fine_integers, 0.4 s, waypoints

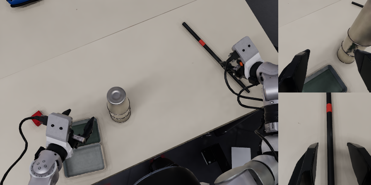R 306 -363 51, 72 19 -67, 24 -97 -2, 40. L 308 87 134, 60 -65 -46, -69 -72 11, 61. Camera 81 29 939, 26 -12 -96, -43 -90 0
30565,-36333,5141,-27552,-3231,-12196,4039,30787,8667,13363,22061,-7987,12609,6059

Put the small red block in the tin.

30523,-36423,5075,-27559,-3189,-12219,3964,33301,16327,9363,27521,-2779,10821,6008
